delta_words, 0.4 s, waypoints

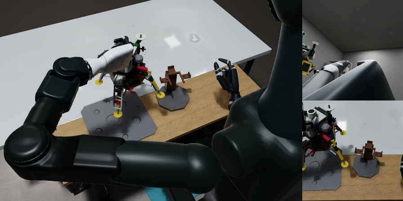R 258 646 720, -59 -70 40, 66 -13 74, 18, tips -31 63 213, -23 98 206, -28 67 143, -46 80 131, -69 89 130. L -86 527 647, 20 34 92, 98 -4 -20, 28, tips 7 69 218, 1 117 214, 16 73 153, 34 84 140, 58 94 142. Camera 901, 0 78 63, 100 0 0

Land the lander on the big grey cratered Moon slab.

R right 0 open 6t500501500i500499500 L left 63 down 117 near 29 tipnear 1 ccw 5 close 28t500500500m500500500
